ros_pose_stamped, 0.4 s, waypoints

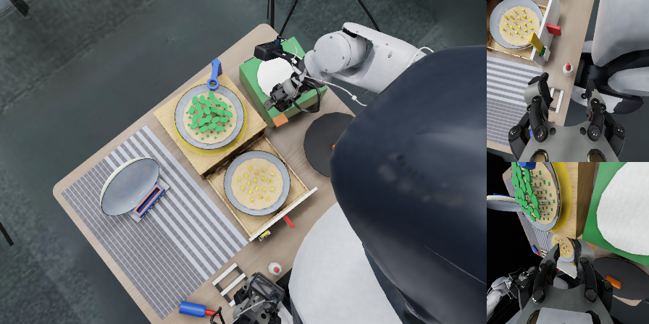R 395 -142 163, 22 54 -82, -6 -83 -56, 28. L 66 155 132, 18 -69 -70, -97 -26 0, 65. Camera 176 135 1134, 15 -13 -98, -65 -76 0
right_pose: {position: {x: 0.3947, y: -0.1417, z: 0.1634}, orientation: {x: -0.951, y: 0.060, z: -0.096, w: 0.287}}
right_gripper: {position: 0.0275}
left_pose: {position: {x: 0.0663, y: 0.1550, z: 0.1323}, orientation: {x: 0.731, y: -0.564, z: 0.306, w: 0.233}}
left_gripper: {position: 0.0646}

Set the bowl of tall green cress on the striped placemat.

right_pose: {position: {x: 0.4334, y: -0.1160, z: 0.1585}, orientation: {x: -0.930, y: 0.210, z: -0.066, w: 0.293}}
right_gripper: {position: 0.0265}
left_gripper: {position: 0.0659}
